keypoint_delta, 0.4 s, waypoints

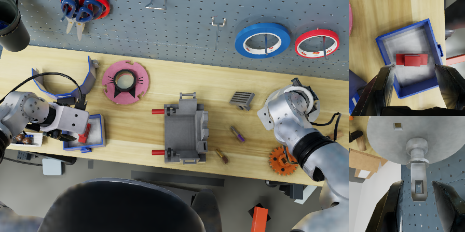R 303 681 204, 57 76 31, -47 -1 88, 31. L -237 737 145, 31 95 -7, -21 0 -98, 45. Camera 811, 0 97 23, 100 0 0

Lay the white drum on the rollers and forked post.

R505510502499502497499503497 L499500500501501497502501506
